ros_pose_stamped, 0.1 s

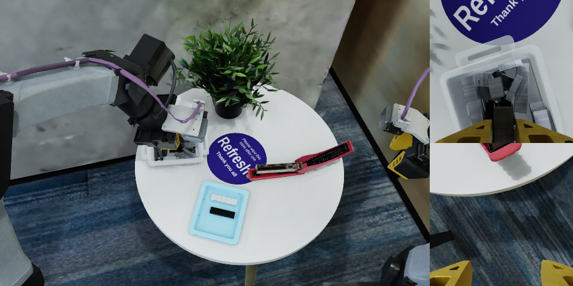R 254 -358 88, 15 44 -89, 94 -34 0, 42. L 314 68 65, 10 -39 -92, -96 21 -19, 11. Camera -116 3 718, 54 -2 -84, -1 -100 1
right_pose: {position: {x: 0.2535, y: -0.3583, z: 0.0875}, orientation: {x: -0.794, y: -0.559, z: -0.194, w: 0.138}}
right_gripper: {position: 0.0423}
left_pose: {position: {x: 0.3140, y: 0.0682, z: 0.0645}, orientation: {x: 0.602, y: -0.772, z: 0.186, w: 0.082}}
left_gripper: {position: 0.0113}

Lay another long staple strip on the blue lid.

right_pose: {position: {x: 0.2536, y: -0.3582, z: 0.0875}, orientation: {x: -0.794, y: -0.560, z: -0.195, w: 0.138}}
right_gripper: {position: 0.0422}
left_pose: {position: {x: 0.2761, y: 0.0477, z: 0.0827}, orientation: {x: 0.601, y: -0.772, z: 0.189, w: 0.086}}
left_gripper: {position: 0.0056}
